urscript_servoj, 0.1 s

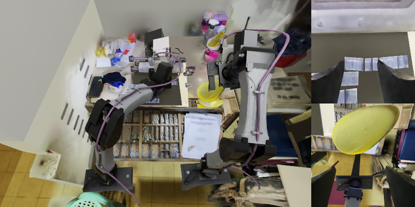R joints -10 86 111 -88 -5 -10, 273 -269 195, 47 0 -88, 2 -100 1, 87. L joints -38 109 83 -12 -25 -21, 444 -43 34, 82 -11 -55, -10 -99 5, 59. Camera -118 6 745, 51 -2 -86, -5 -100 -1
servoj([-0.1784, 1.4947, 1.9445, -1.5418, -0.0854, -0.1752]) # right
rq_move(0) # right
servoj([-0.6640, 1.9035, 1.4566, -0.2119, -0.4317, -0.3748]) # left
rq_move(83) # left

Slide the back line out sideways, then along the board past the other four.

servoj([-0.7190, 1.9930, 1.5226, -0.2471, -0.4395, -0.4003]) # left
rq_move(84) # left
